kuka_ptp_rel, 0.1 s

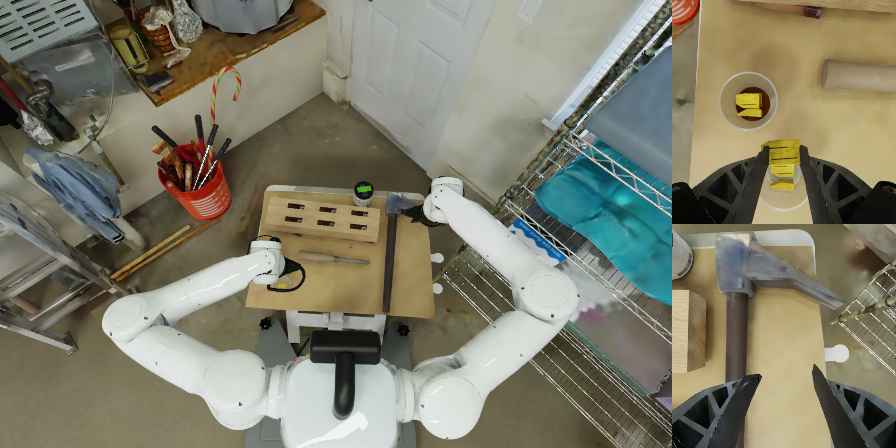R joints 24 -40 -32 -90 159 44 -55, 516 -259 186, 26 -1 -96, -8 -100 -1, 43. L joints 20 -23 -6 -125 -145 27 74, 371 194 105, 28 0 -96, 0 -100 0, 26. Camera -31 25 1220, 45 -1 -89, 3 -100 2

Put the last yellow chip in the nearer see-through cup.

R: GRIP(42.8)
L: PTP_REL {A1 2.06, A2 0.24, A3 1.46, A4 -0.66, A5 3.35, A6 -1.85, A7 -1.45}
L: GRIP(7.3)
